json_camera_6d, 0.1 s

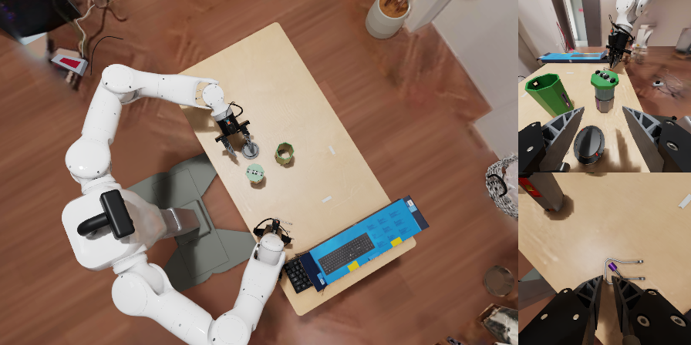R 57 231 1339, 9 -20 97, 96 27 -4, 16. L -65 -89 1295, 44 81 39, -86 50 -6, 60. Camera 1407, 0 -14 -99
{"right": {"position": [0.057, 0.231, 1.339], "rotation": [0.251, -0.943, -0.219, 0.963, 0.266, -0.039], "gripper": 0.016}, "left": {"position": [-0.065, -0.089, 1.295], "rotation": [0.248, 0.309, -0.918, -0.861, 0.505, -0.062], "gripper": 0.060}}

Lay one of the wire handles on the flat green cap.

{"right": {"position": [0.055, 0.232, 1.353], "rotation": [0.252, -0.943, -0.216, 0.964, 0.265, -0.036], "gripper": 0.015}, "left": {"position": [-0.065, -0.089, 1.295], "rotation": [0.248, 0.310, -0.918, -0.861, 0.504, -0.062], "gripper": 0.060}}
